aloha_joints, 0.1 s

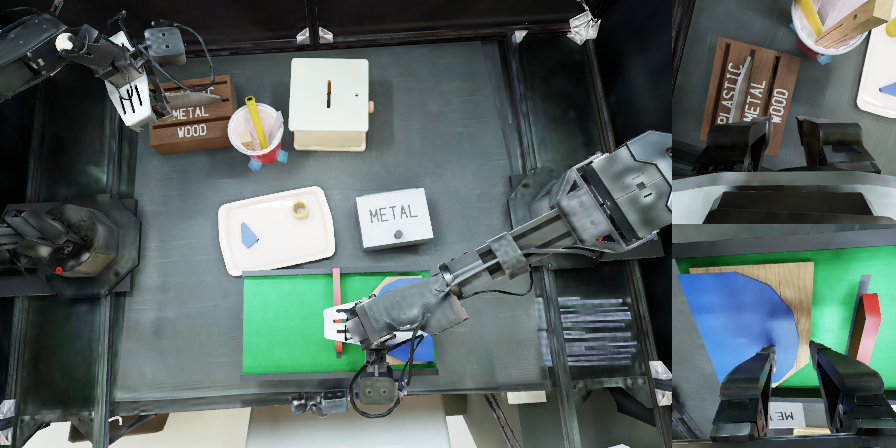R joints 22 19 -3 2 78 -64, -173 -78 110, -1 -8 -100, 5 100 -8, 31. L joints 50 -19 31 -9 65 34, 204 261 171, 6 -26 -96, -95 -31 3, 22. Camera -168 -18 852, 21 -1 -98, -6 -100 -1
[0.874, -0.334, 0.545, -0.164, 1.137, 0.590, 0.33, 0.387, 0.327, -0.058, 0.041, 1.353, -1.123, 0.47]

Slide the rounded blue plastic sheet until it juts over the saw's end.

[0.640, -0.484, 0.551, -0.042, 1.218, 0.179, 0.33, 0.419, 0.268, 0.063, 0.045, 1.311, -1.113, 0.46]
